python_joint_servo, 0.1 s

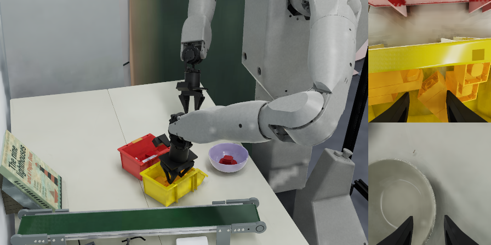R joints -33 -74 84 127 -59 -31 -5, 292 -160 65, 18 50 -85, 80 -57 -17, 34. L joints 59 56 -97 -108 49 54 10, 447 174 40, 8 -17 -98, -91 -41 0, 40. Camera 797 1475 1054, -24 -82 -52, -96 28 0
right.servo_j([-0.571, -1.290, 1.473, 2.219, -1.027, -0.534, -0.081])
right.gripper.move(0.034)
left.servo_j([1.034, 0.982, -1.700, -1.880, 0.862, 0.942, 0.179])
left.gripper.move(0.040)

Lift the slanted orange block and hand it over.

right.servo_j([-0.575, -1.306, 1.468, 2.232, -1.028, -0.531, -0.079])
right.gripper.move(0.036)
left.servo_j([1.022, 0.972, -1.705, -1.866, 0.863, 0.935, 0.173])
left.gripper.move(0.038)
